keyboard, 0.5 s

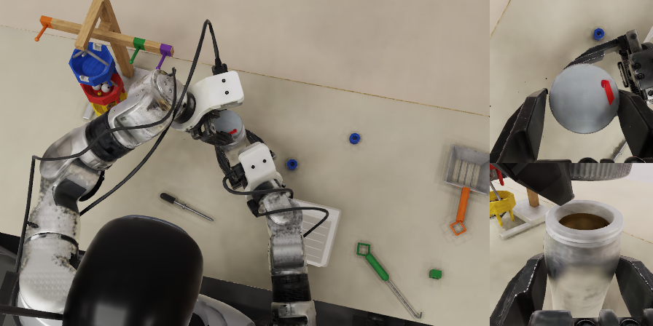R -21 923 383, -48 18 86, 87 -1 49, 50. L -29 854 384, 53 84 12, 23 -1 -97, 50. Camera 992, 0 94 35, 100 0 0

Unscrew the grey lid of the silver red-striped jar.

R> x41 L> a13 r1 s29 k11 e5 j8 x42
